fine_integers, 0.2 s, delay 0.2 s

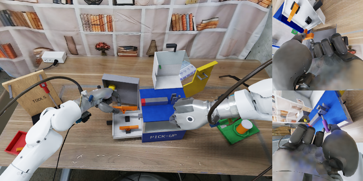R 433 -91 242, 70 7 -71, 10 -100 -1, 13, tips -50 -146 234, -49 -168 234, -21 -135 138, -1 -137 134, 13 -143 127. L 519 137 151, -9 -53 -85, 98 9 -16, 7, tips -58 157 213, -58 174 214, -33 154 123, -15 157 118, 1 164 112. Camera 107 65 789, 63 0 -78, 0 -100 0
43345,-9106,24182,-28586,-1347,-11857,1266,-5007,-14568,23433,-4902,-16763,23441,-2078,-13508,13809,-56,-13671,13355,1333,-14269,12715,51857,13726,15055,18222,20831,-6821,725,-5800,15670,21293,-5843,17403,21357,-3275,15414,12347,-1460,15715,11759,98,16398,11247

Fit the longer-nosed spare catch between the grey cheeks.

43341,-9101,24173,-28593,-1350,-11842,0,-5020,-14550,23441,-4892,-16741,23431,-2077,-13506,13812,-56,-13672,13354,1333,-14270,12715,54065,13274,25111,17739,20735,-7082,0,-5792,15668,21289,-5817,17352,21333,-3275,15414,12347,-1460,15715,11759,97,16398,11247
